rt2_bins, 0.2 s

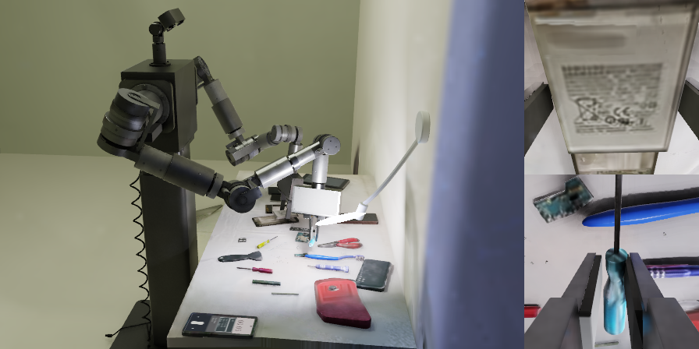R 517 -187 81, -5 -22 -97, 98 -20 -1, 11. L 410 106 34, -13 -6 -99, 36 -93 1, 63. Camera 511 -1777 869, -9 93 -34, 100 10 0

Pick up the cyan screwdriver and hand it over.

0 128 127 128 128 128 128 255 128 129 128 128 128 128 96
